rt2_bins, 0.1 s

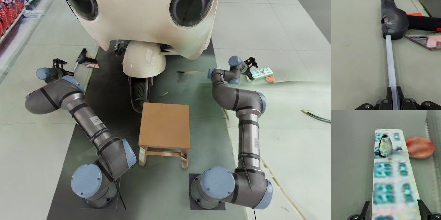R 881 -729 23, 23 -70 -68, -95 -31 1, 67. L 867 688 21, 70 -9 -71, -13 -99 0, 10. Camera -155 -35 1100, 54 -1 -84, 1 -100 2

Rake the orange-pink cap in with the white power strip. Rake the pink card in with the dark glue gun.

0 118 123 128 128 128 118 176 122 131 128 128 129 120 255
